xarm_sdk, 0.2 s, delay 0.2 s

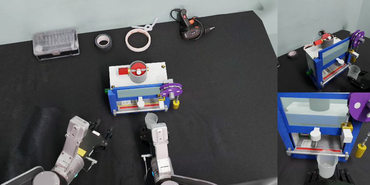R 439 -30 82, 94 2 -34, 2 -100 -1, 35. L 430 123 150, 73 -55 -40, -60 -80 0, 31. Camera 88 58 1110, 41 -6 -91, -14 -99 0
right.set_servo_cartesian([439.4, -29.7, 82.1, -178.0, -70.2, -0.8])
right.set_gripper_position(430)
left.set_servo_cartesian([429.8, 123.3, 150.3, 179.8, -66.2, -36.6])
left.set_gripper_position(375)

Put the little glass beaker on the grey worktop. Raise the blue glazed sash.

right.set_servo_cartesian([447.5, -28.6, 81.2, -177.8, -70.1, -1.1])
right.set_gripper_position(357)
left.set_servo_cartesian([429.9, 123.4, 150.2, 179.9, -66.2, -36.6])
left.set_gripper_position(385)
